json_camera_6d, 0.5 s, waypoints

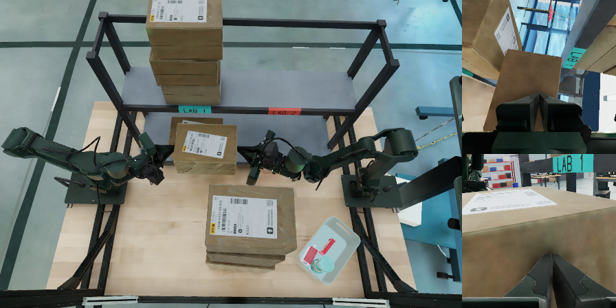R 28 -15 902, -92 -37 15, 39 -80 46, 0. L -185 -20 895, 82 -44 37, 4 -59 -80, 0. Camera 1028, 3 -43 -90
{"right": {"position": [0.028, -0.015, 0.902], "rotation": [0.052, -0.483, -0.874, 0.391, -0.796, 0.463], "gripper": 0.000}, "left": {"position": [-0.185, -0.020, 0.895], "rotation": [-0.577, -0.672, 0.463, 0.043, -0.592, -0.805], "gripper": 0.000}}

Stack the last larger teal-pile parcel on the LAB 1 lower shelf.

{"right": {"position": [0.014, -0.039, 0.916], "rotation": [0.121, -0.474, -0.872, 0.444, -0.760, 0.475], "gripper": 0.000}, "left": {"position": [-0.195, -0.043, 0.911], "rotation": [-0.614, -0.639, 0.463, 0.009, -0.593, -0.806], "gripper": 0.000}}
